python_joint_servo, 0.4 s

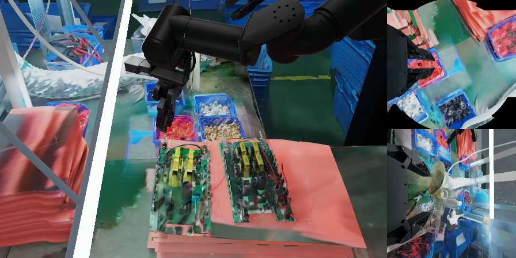R joints 25 -21 -17 -159 -57 72 -29, 372 -222 225, 80 12 -58, 15 -99 0, 108. L joints -68 31 -60 -59 85 83 23, 535 250 83, 13 -4 -99, -32 -95 0, 25. Camera 389 1112 800, 6 -76 -64, -100 -7 0
right.servo_j([0.442, -0.372, -0.297, -2.783, -0.993, 1.260, -0.512])
right.gripper.move(0.108)
left.servo_j([-1.184, 0.543, -1.055, -1.034, 1.479, 1.448, 0.393])
left.gripper.move(0.025)

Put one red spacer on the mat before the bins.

left.servo_j([-1.239, 0.533, -1.201, -0.989, 1.558, 1.362, 0.380])
left.gripper.move(0.024)
